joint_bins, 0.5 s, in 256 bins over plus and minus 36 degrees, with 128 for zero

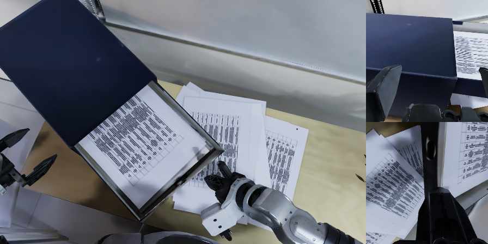R joints -148 -91 97 -48 53 12 44, 174 -11 278, 25 61 -75, 44 62 65, 0. L joints 58 70 94 11 -68 32 -79, 165 352 315, 84 -47 -26, -49 -87 1, 81. Camera 73 23 957, 30 7 -95, 21 -98 0

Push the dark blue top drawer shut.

149 120 140 101 103 131 91 0 128 128 128 128 128 128 128 255
